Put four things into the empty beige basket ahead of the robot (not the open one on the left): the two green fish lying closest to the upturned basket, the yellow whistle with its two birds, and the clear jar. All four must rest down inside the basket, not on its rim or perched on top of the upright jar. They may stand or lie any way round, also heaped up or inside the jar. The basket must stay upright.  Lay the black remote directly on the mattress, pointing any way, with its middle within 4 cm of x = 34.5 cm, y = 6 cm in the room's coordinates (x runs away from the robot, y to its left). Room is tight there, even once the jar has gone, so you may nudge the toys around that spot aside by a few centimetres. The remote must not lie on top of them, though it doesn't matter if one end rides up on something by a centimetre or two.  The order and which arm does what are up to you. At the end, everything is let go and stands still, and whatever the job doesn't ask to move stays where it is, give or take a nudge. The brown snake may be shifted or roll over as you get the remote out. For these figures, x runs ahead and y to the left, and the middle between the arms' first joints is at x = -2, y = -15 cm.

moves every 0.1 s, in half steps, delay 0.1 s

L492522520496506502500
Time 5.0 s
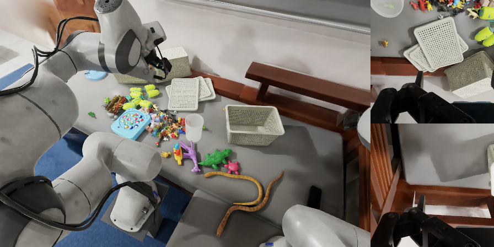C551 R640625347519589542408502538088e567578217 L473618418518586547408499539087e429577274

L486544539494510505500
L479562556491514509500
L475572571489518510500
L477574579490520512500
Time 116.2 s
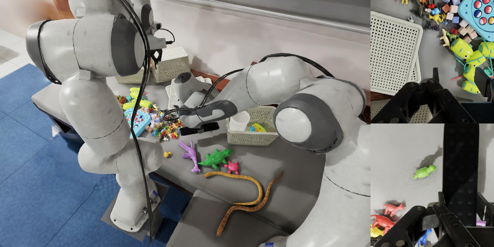C551 R519700406524597506524500403043e571575325 L456645461501600500402500479051e453552344

R491510505
R498502505
R502496504
R504494500
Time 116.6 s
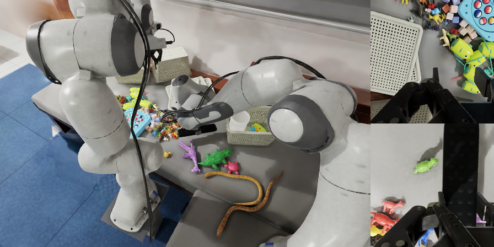C551 R517702407524597505523500403043e570577326 L456645461501600500402500479051e453552344

R504494498
R503496496
R504496496
R504496496
R504496496
R504496496
R504496496
R506516495
R509536495
R509554495
R506566495
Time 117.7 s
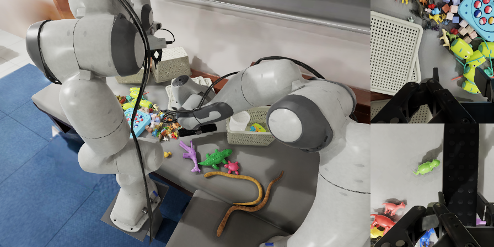C551 R518704407524597506524500403043e570578327 L456645461501600500402500479051e453552344

R504552494
R501544493
R500534496
R498522496
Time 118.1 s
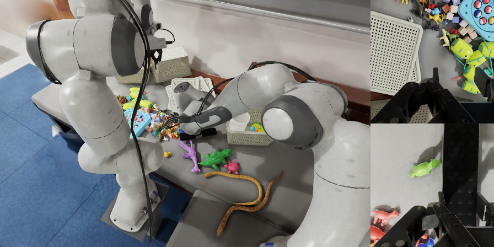C551 R519712407524597505524499403043e569581330 L456645461501600500402500479051e453552344

R499516498
R499514498
R495508498
R489506496
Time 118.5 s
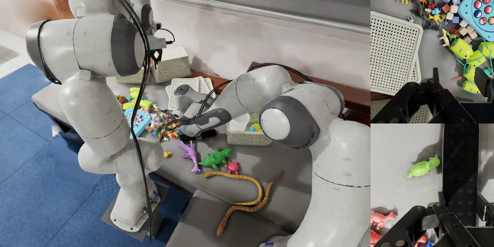C551 R519714406524597505524499403043e568582331 L456645461501600500402500479051e453552344

R485502496
R480500496
R479500497
R484502499
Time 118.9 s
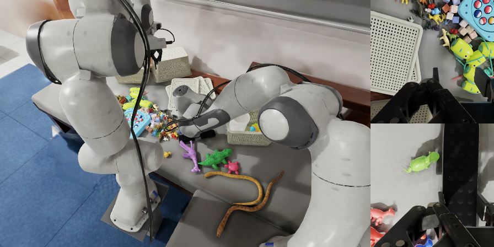C551 R516714406524597506524500403043e568583331 L456645461501600500402500479051e453552344

R486502498
R486502498
R490502498
R495500498
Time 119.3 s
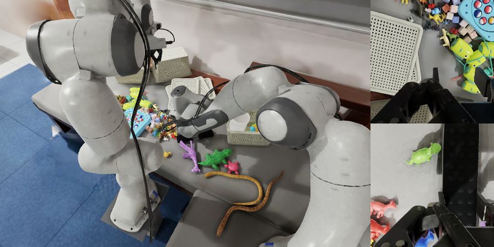C551 R514714406523597506524500403043e567583331 L456645461501600500402500479051e453552344

hold
hold
R501500497499502498515
R501500497499502498515
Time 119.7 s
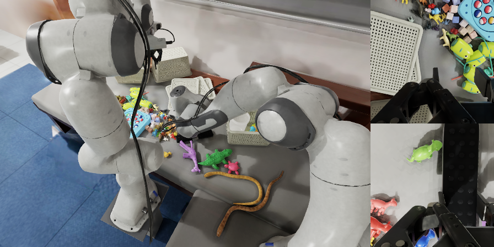C551 R514714406523597506524500403043e566583331 L456645461501600500402500479051e453552344

R501500497499502498515
R501500497499500498508
R503502496
R502502495
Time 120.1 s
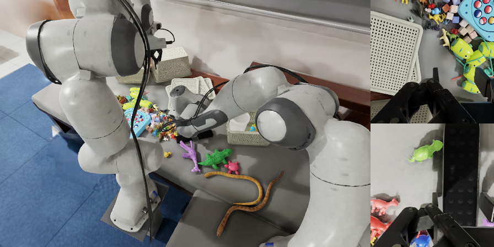C551 R514714406523597506524500403057e566583331 L456645461501600500402500479051e453552344

R502502495
R502502495
R503502496
R503502496
R503502496
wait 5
R495472498
R487444497
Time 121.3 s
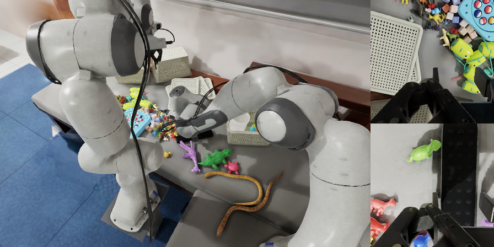C551 R514714406524597506524500403057e566583330 L456645461501600500402500479051e453552344

R475398495
R467358488
R463332480497502504521
R462322474497500504521
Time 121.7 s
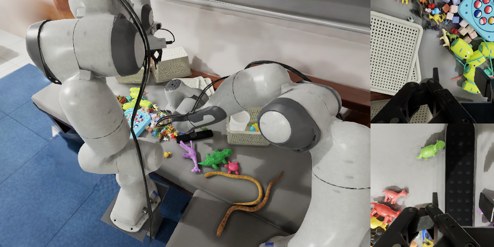C551 R510700407525596507523501403060e567579327 L456645461501600500402500479051e453552344

R470348475496498504527
R477378476495498503518
R487428479493498504508
R494466483493498504500
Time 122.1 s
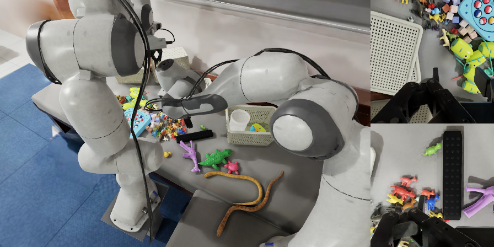C551 R505679405526596509522503403088e567573321 L456645461501600500402500479051e453552344

R497490486491498505500
R499498485491498505500
R497498486494498505500
R496498488494498505500
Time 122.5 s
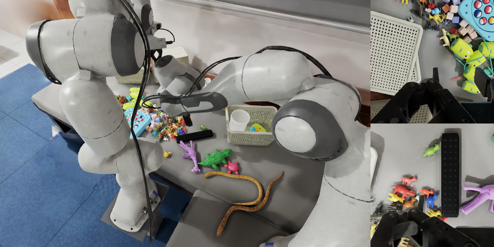C551 R505678405526596508522502403088e567572320 L456645461501600500402500479051e453552344

R496498488494498505500
R496498488494498505500
R496498488494498505500
R496498488494498505500
R497498490494498505500
R501496493
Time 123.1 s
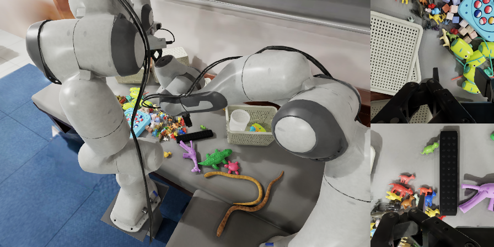C551 R505678404525597506523500403088e567572320 L456645461501600500402500479051e453552344

R504496498
R504496500
R504496500
R504496500
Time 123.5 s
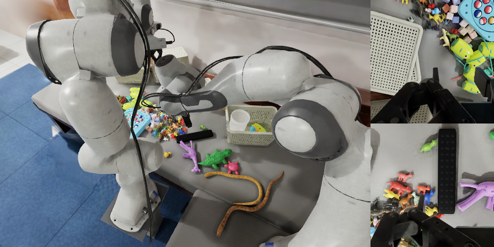C551 R505679404524597505523499403088e568572320 L456645461501600500402500479051e453552344

R504496500
R504496500
R502496499
R501496497
R498498496
